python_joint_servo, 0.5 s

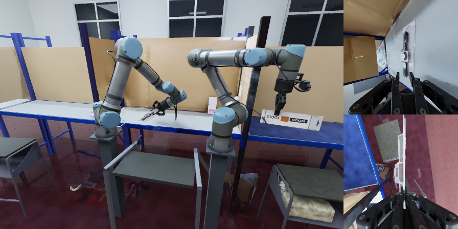R joints -37 -128 126 -85 -88 -25, -16 -642 439, 3 0 -100, -98 21 -3, 4. L joints -134 -114 -111 -89 132 -54, 313 144 262, 13 82 -56, -8 -55 -83, 33. Camera -900 -278 731, 91 20 -36, 21 -98 0
right.servo_j([-0.637, -2.238, 2.195, -1.476, -1.540, -0.428])
right.gripper.move(0.004)
left.servo_j([-2.341, -1.985, -1.930, -1.547, 2.307, -0.937])
left.gripper.move(0.033)

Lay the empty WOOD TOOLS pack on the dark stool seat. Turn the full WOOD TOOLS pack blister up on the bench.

right.servo_j([-0.588, -1.787, 2.251, -1.836, -1.282, -0.484])
right.gripper.move(0.000)
left.servo_j([-2.287, -1.766, -1.946, -1.536, 2.219, -0.762])
left.gripper.move(0.087)
